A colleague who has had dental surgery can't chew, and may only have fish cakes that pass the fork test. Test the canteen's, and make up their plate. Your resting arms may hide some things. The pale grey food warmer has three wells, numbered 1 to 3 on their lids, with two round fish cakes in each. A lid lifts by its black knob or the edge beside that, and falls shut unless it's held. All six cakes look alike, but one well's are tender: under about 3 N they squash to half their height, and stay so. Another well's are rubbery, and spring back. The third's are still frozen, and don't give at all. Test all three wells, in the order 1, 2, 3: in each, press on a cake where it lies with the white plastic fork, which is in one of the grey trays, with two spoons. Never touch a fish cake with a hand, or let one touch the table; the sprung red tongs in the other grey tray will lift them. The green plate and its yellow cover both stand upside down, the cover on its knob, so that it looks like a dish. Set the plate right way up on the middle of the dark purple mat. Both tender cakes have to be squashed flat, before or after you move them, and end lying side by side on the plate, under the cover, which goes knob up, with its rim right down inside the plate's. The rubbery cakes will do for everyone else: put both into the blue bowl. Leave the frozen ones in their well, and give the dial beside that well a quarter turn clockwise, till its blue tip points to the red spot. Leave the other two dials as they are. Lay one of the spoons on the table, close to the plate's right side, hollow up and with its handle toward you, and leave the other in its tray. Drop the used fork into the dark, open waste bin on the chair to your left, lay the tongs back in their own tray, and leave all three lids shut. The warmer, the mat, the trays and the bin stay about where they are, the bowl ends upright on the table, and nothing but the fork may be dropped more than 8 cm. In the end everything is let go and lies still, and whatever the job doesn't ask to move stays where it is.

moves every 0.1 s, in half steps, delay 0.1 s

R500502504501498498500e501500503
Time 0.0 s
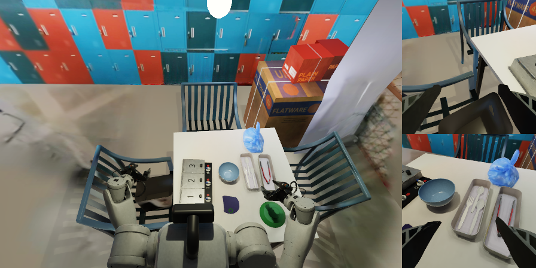C551 R595760374468558575592501538082e579740257 L422760400523558578596499472083e435754281

R499504517502496490500e507500510
R497508536506490478500e512502521
R492510556508484468500e518502533
R488508574510480460500e524500544
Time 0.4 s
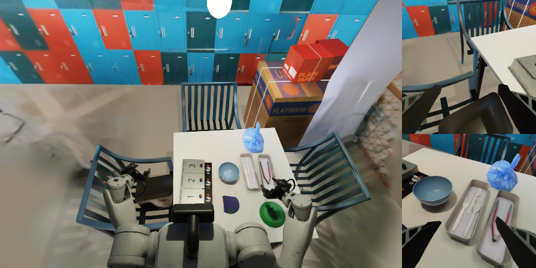C551 R595761379472559575590489542082e581740259 L422760400523558578596499472083e435754281

R480502586514474451500e529498551
R473496596520468443500e531494556
R462488601522464438500e531490561
R450480603525458432500e534484564
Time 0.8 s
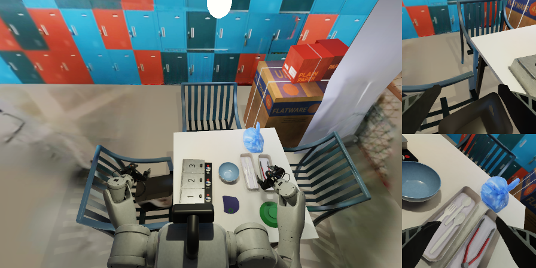C551 R592761397480559578569452554082e587739270 L422760400523558578596499472083e435754281

R438474599527450429500e537478568
R430476589528444425500e538470566
R421480576526440424500e537464563
R416494558522436424500e536458561
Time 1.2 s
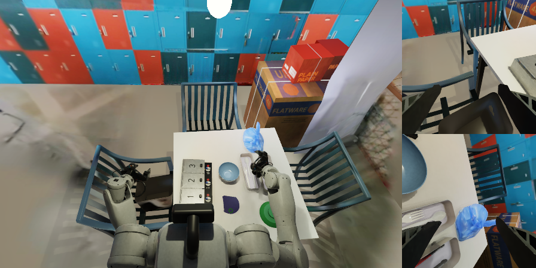C551 R578755418480553583502416554082e595733284 L422760400523558578596499472083e435754281

R421508538517434424500e534454555
R433530515510434425500e534450546
R452550493504434429500e532448539
R479566475496438432500e530446531
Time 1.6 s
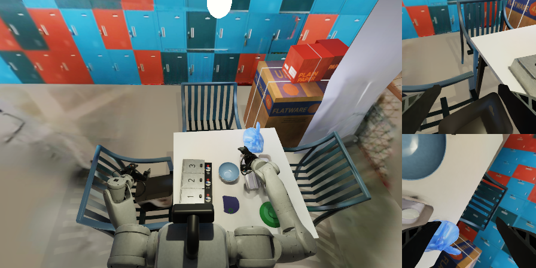C551 R564758422471556577442425533082e601724293 L422760400523558578596499472083e435754281

R505578460487444437500e526448525
R530578450483452441500e524450520
R554574446479460446500e520454514
R566568443478466452500e518460508
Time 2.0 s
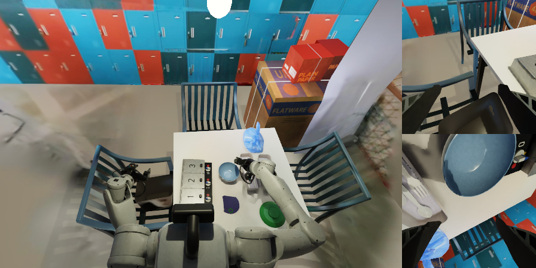C551 R568776412475578557406466505082e607714298 L422760400523558578596499472083e435754281

R569554446479474459500e514464504
R566544449479482468500e513472501
R553528463486488478500e508480502
R536516479491494487500e504488500
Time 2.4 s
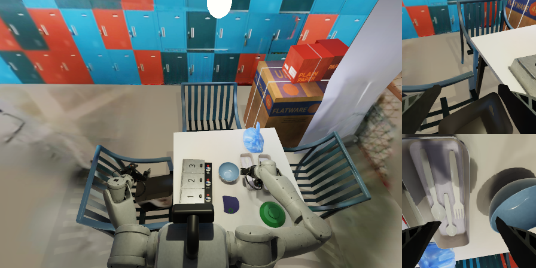C551 R579784403486589544401487494082e609708299 L422760400523558578596499472083e435754281

R515506492496498494500e502494501
R504500500
hold
hold
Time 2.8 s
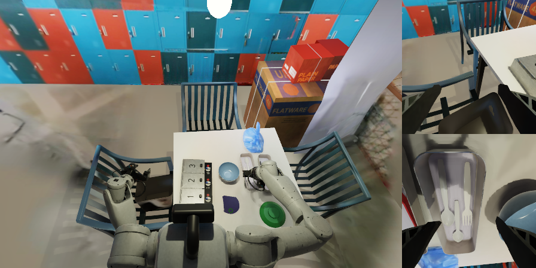C551 R582786401489590542401491492082e609707299 L422760400523558578596499472083e435754281

hold
R502504501500500500481
R501510503500500500481
R500512504500500500468
R497514505500500500477
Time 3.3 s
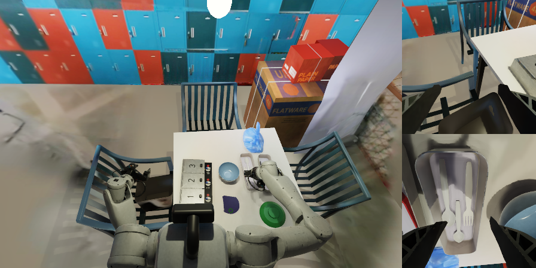C551 R582787401489590542401492492061e609707300 L422760400523558578596499472083e435754281

R497514505500500500467
R497514505500500500477e499494513
R498520510500500500480e496496518
R500528513498500499490
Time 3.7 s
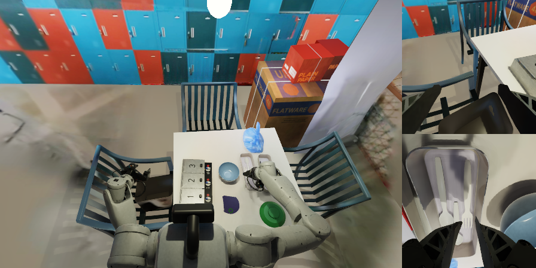C551 R582790403490590542401492492020e608708302 L422760400523558578596499472083e435754281

R497534516498500499495
R494534513
R497530512
R497520507
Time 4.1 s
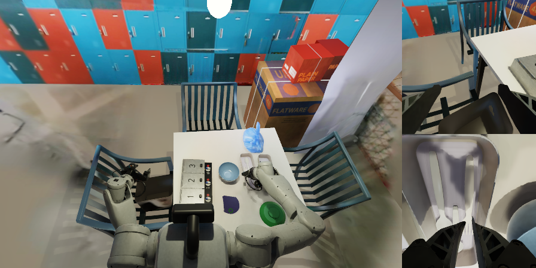C551 R581795405490590542401493492015e606710305 L422760400523558578596499472083e435754281

R497516507e497496512
R498514508e498494514
R499514506
R497512505
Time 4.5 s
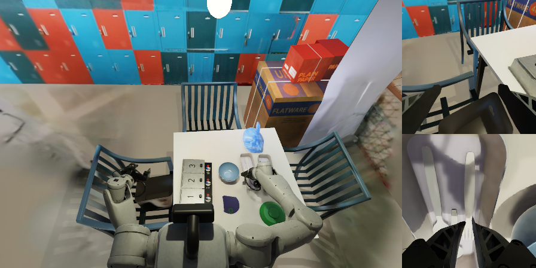C551 R581798407490590541401493492015e605711307 L422760400523558578596499472083e435754281

R496512505
R498506504
R498506504
R498510504
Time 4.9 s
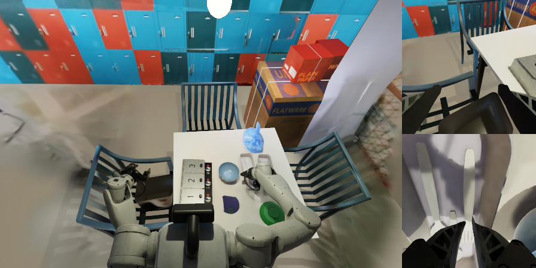C551 R581800407490590541401493492015e604711308 L422760400523558578596499472083e435754281

R497510503
R499506502e501492507
Re502490505
hold
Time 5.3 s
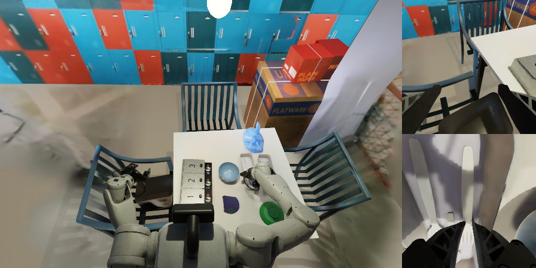C551 R580801408490590541401493491015e604711309 L422760400523558578596499472083e435754281

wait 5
R500502500
hold
hold
hold
hold
R498500499500500500484
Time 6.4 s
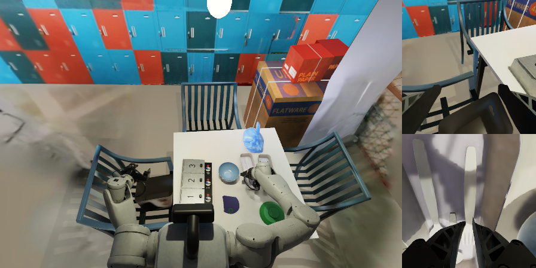C551 R581801408490590541401493492015e604711309 L422760400523558578596499472083e435754281

R498500499500500500484
R498500499500500500491
R498500499500500500491
R498500499500500500491
R498490495
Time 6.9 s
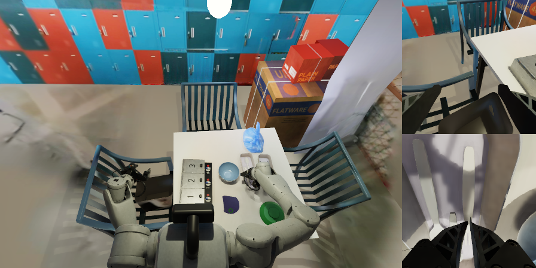C551 R581801408490590541401493492009e604711309 L422760400523558578596499472083e435754281

R500480491
R506460483
R507446475
R506452478
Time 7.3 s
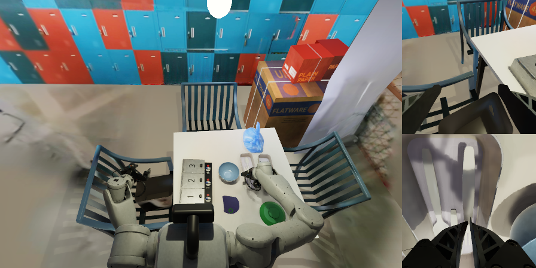C551 R581794405490591541401493493009e607708306 L422760400523558578596499472083e435754281

R502468486
R500486491
R502494496
hold
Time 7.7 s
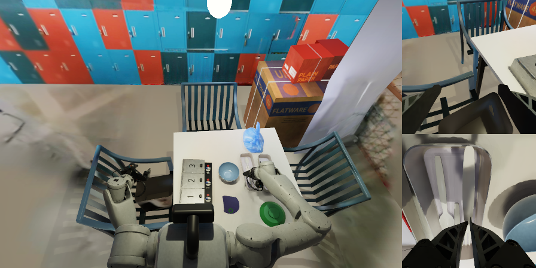C551 R581790403490590542401493492009e609704303 L422760400523558578596499472083e435754282

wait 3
L503498503e500500500
L511490510504502502500e497500503
L524480520509506504500e493500506
L538468528513510506500e490498508
L552460535515510507500e485498513
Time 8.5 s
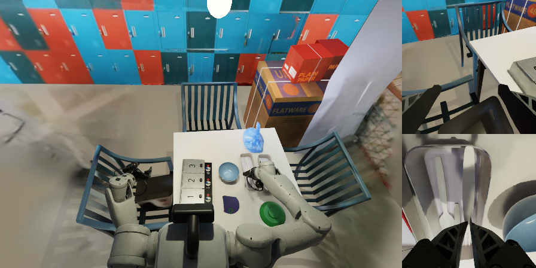C551 R582790403490590541401493492009e609704303 L426757403524555580595503469083e434753282

L565450541518512508500e484496515
L580444542521516507500e481496518
L590438539523516506500e478496519
L602436536524518505500e476494520
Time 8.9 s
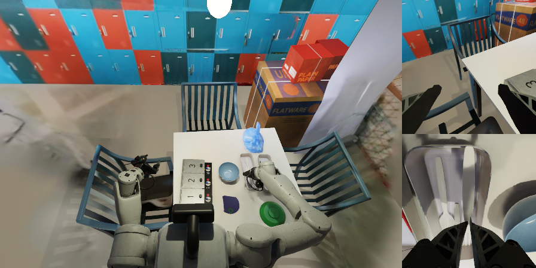C551 R582790403490590541401493492009e609704303 L438748410528546584592511463083e431753285

L614436529525518503500e475492521
L620436518523518502500e473492520
L627442506522518499500e472490522
L630448496520518496500e470490521
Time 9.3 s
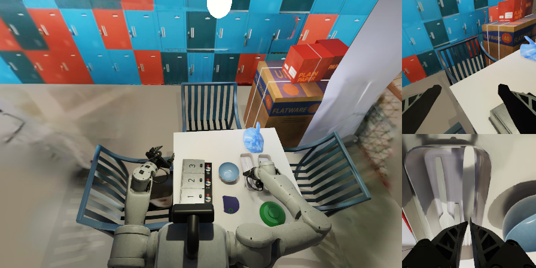C551 R582790403490590541401493492009e609704303 L464734416539529587587520455083e425751289

L629462483516518494500e470488521
L625470472512516492500e468486521
L620488461507514490500e468486521
L610502452502512490500e469484519
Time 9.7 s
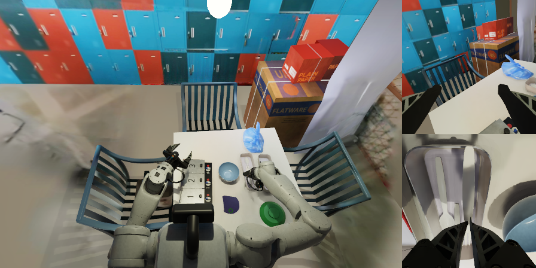C551 R582790403490590541401493492009e609704303 L489728411549519585584518448083e419749293

L598520446495510491500e469484519
L585534440490508493500e469482519
L570550435487506494500e468482516
L556564431482502496500e469482514
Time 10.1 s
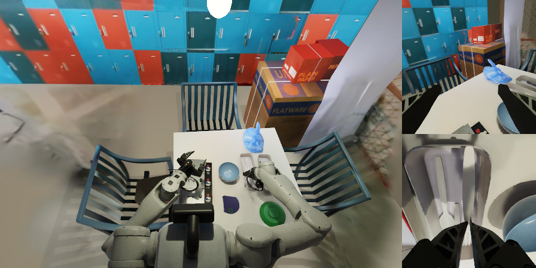C551 R582790403490590541401493492009e609704303 L504733401553520582582510444083e414746296

L542578429478500501500e472482513
L529584428477498502500e473480512
L511592428475496506500e473480510
L499594427473496510500e473480510
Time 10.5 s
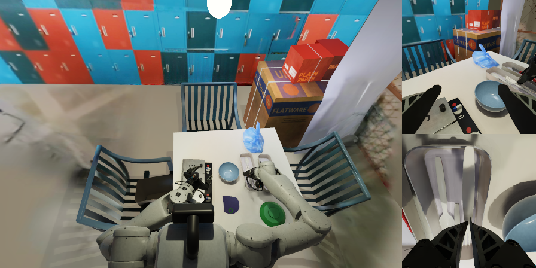C551 R582790403490590541401493492009e609704303 L511752385551535579584500446083e408742298

L489590429474494512500e476482509
L481586432476494513500e480484506
L476580434476494513500e480484504
L471572440480494515500e482486505
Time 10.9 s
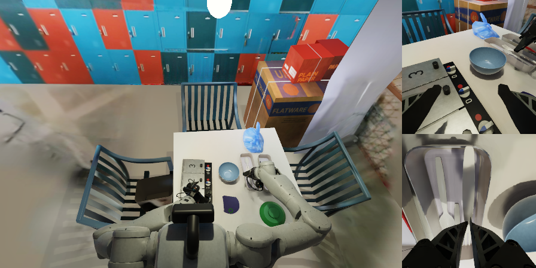C551 R582790403490590541401493492009e609704303 L508768373544551574586498450083e404739299

L472558447483494512500e485488504
L474548457487496509500e488490503
L479534468490496508500e490492502
L486520483495498506500e495496502
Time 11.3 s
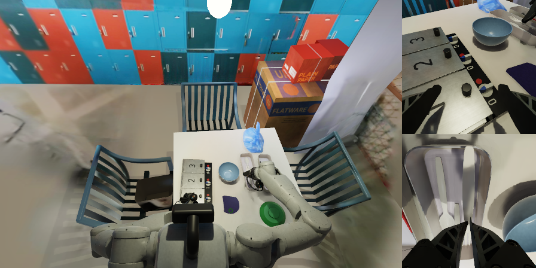C551 R582790403490590541401493492009e609704303 L502780362535564568589500454083e401737300

L496504494e497498501
hold
hold
hold
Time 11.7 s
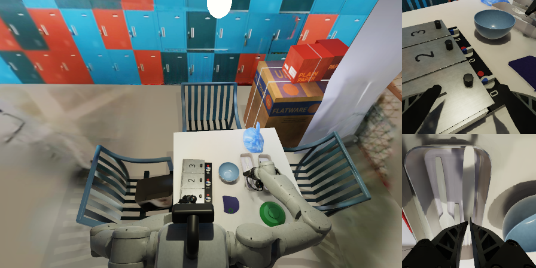C551 R582790403490590541401493492009e609704303 L501781361535564568589500454083e401737300

hold
R496494498498504504491 L504506506500500500479
R491486496497506507491 L508512512500500500479
R482468492492514512491 L513522524500500500460
R475454488489520515491 L519528531501500498469
R469444490487522518491 L515524529501498498480
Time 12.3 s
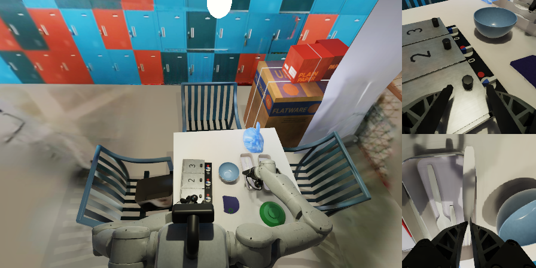C551 R578785400486592537401484503009e610703303 L504785365535564568589500454036e403737301

R468446487486524520491 L510516520500498500494
R468452487488526521491 L506506511
R467460489488526521491 L502500505
R468468487486524520491e502482505 L502500501500500500469
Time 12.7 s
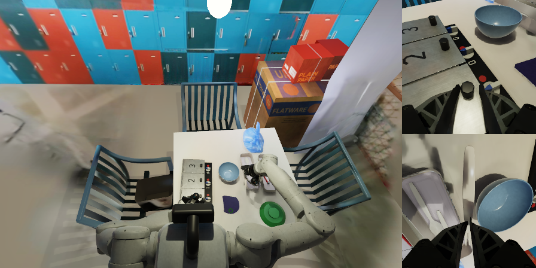C551 R571776396477593530408470524009e610701303 L505787368535564568589500454031e405739303

R468472487486524520491e502482505 L502500501500500500469
R472480485485526517491 L500500500500500500483
R470486484484526519491 L499500502500500500483
R468490483484524519491 L499500502500500500483
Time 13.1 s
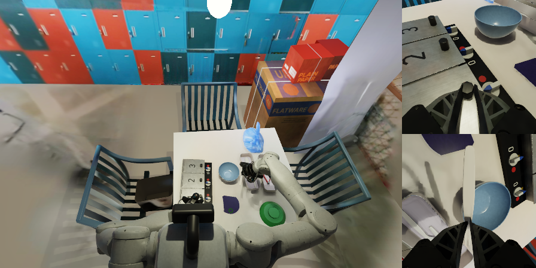C551 R564772393468592524420460544009e611699303 L505787368535564568589500454017e405739303

R470492484484524519491
R466494484486526520491 L499492502499500493490
R468498483486526520491 L499486502500500487490
R467500480484524521491 L496474500499500473490
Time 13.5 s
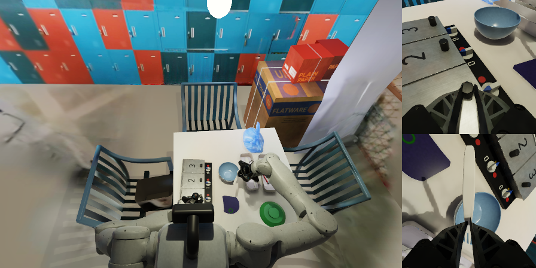C551 R556770389458588521436455562009e611698302 L505786368538563568589496454017e403737302

R469502481484526521491 L493464501499500464490
R469502481484526519491 L488460501499500464490
R467504480484524521491 L486462502499498464490
R467504480484524521491 L484462501499498464490
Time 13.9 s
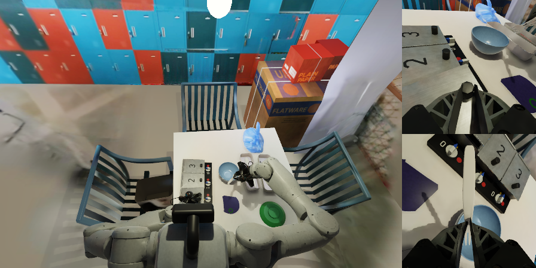C551 R550770386450584520454454576009e612698300 L504780368551553567585476454017e395732298

R469504481484526519491 L481462502500500462490
R467504480484526521491 L479464503500500462490
R466504478484524521491 L477466502499500464490
R468506479482524520491 L474468503497498463490
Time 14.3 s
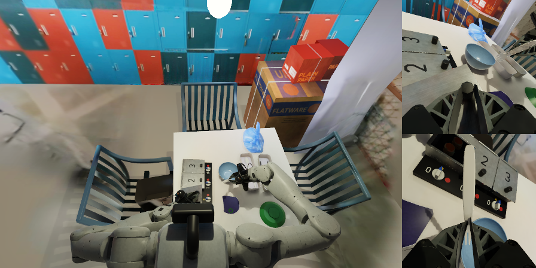C551 R543770383440577522477458588009e612698298 L500772368564538567576453454017e388725293

R466504478482526520491 L472470503498498462490
R468506479484526521491 L470472504500498462490
R467506476484524519491 L468474503499500464490
R467506476483524518491 L466476502499500464490
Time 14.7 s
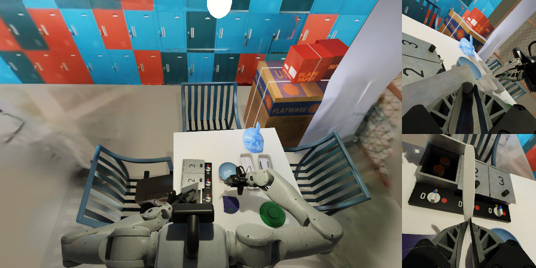C551 R536770380433570525501467594009e613697295 L495766368572520566560433455018e384720290

R466504478484524521491 L465478504499498464490
R468506479484524521491 L465482504499498464490
R467508476482524520491 L463484503499498464490
R479506484488514512491 L479492503500498480490
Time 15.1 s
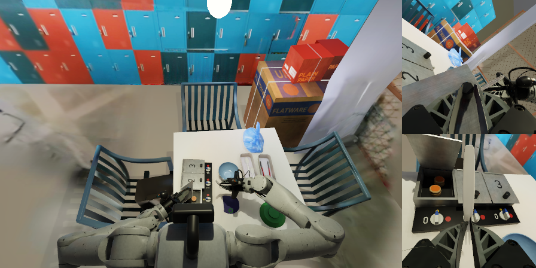C551 R528770376427561531525481595009e613696293 L487761368575499566537418456017e383718287

R483506485491512509491 L480494504499500482490
R481502489490516513491 L477494502500500476490
R478504481488514512491 L477494502499498478490
R490504489493508506491 L488498503499498488490
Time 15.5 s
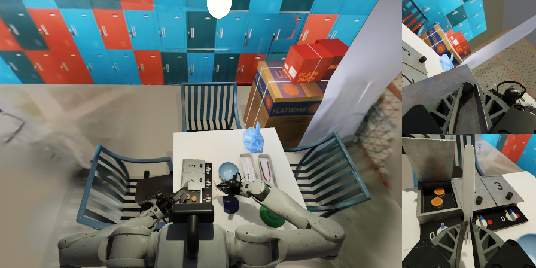C551 R525770374426557535536490593009e614696292 L483760368574488566526414456017e384720286

R491504491495506506492 L492500503499500493490
R490504493495508506491 L494500504499500493490
R489504490495508506491 L495500502498498495490
R489502490495506506491 L497500503498498495490
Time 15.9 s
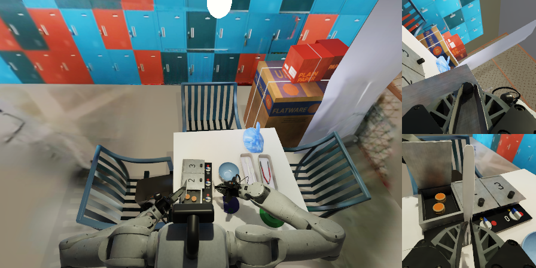C551 R523770373425555537541495591009e614696291 L481760368574485566522413456017e384721285

R491502491495506506491 L495500502
R490502493495506506491 L495500502500500496490
R490504493496506505491 L495500502500500496490
R494502495 L497500503
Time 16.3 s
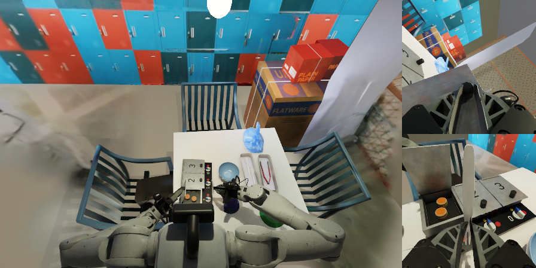C551 R521770372425553539546499589009e614696291 L481759368573483566519412456017e385721285

R496502494
hold
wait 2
R488502497
R478502494501500503491
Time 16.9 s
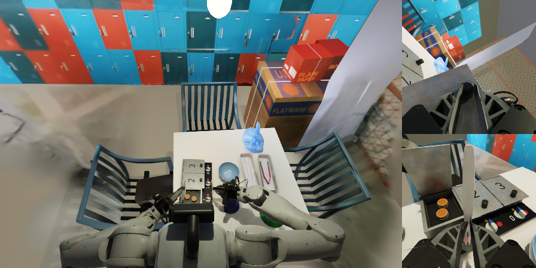C551 R521770371425553539546500589009e614697291 L480759368573483566519412456017e385721285

R449500485505498509492
R432500480506498511491
R443500480502498510491
R446500484502498510491
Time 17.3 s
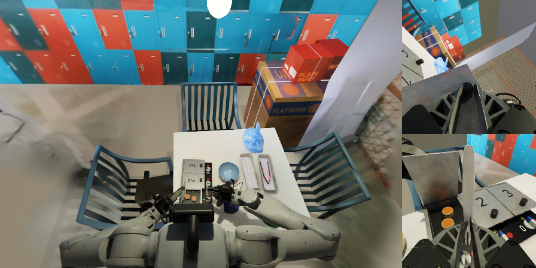C551 R511770369422548541546499589009e612701292 L480759368573483566519412457017e385721285

R437500484506498511491
R430500479506498511491
R460502486501498507491
R469510490502498505492
